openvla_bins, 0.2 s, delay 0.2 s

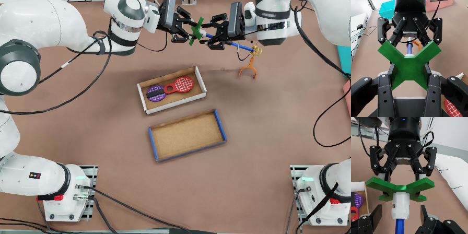R 110 -339 960, -87 -7 48, 13 -99 11, 66. L 79 -345 943, 90 15 40, -12 99 -11, 50. Camera 1036, -4 -33 -94

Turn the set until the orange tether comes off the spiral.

128 128 128 128 128 128 192 128 127 129 128 128 127 29
